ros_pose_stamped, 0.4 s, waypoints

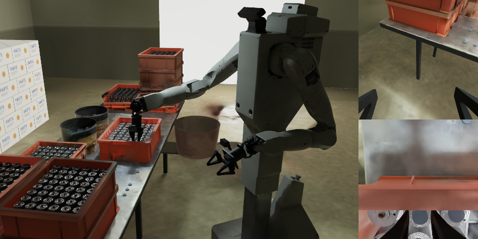R 637 -340 111, 13 23 -96, 87 -49 0, 25. L 440 248 191, 93 1 -38, 1 -100 0, 89. Base. Camera 1104 1448 919, -36 -87 -34, -92 38 0
right_pose: {position: {x: 0.6372, y: -0.3401, z: 0.1108}, orientation: {x: -0.855, y: -0.499, z: -0.118, w: 0.068}}
right_gripper: {position: 0.0250}
left_pose: {position: {x: 0.4401, y: 0.2484, z: 0.1912}, orientation: {x: -0.829, y: -0.005, z: -0.559, w: 0.001}}
left_gripper: {position: 0.0892}
base: {forward: 0.0000, left: 0.0000, turn_left: 0.000}

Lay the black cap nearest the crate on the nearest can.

right_pose: {position: {x: 0.6388, y: -0.3317, z: 0.1529}, orientation: {x: -0.855, y: -0.500, z: -0.119, w: 0.070}}
right_gripper: {position: 0.0366}
left_pose: {position: {x: 0.4401, y: 0.2484, z: 0.1911}, orientation: {x: -0.830, y: -0.005, z: -0.558, w: 0.001}}
left_gripper: {position: 0.0891}
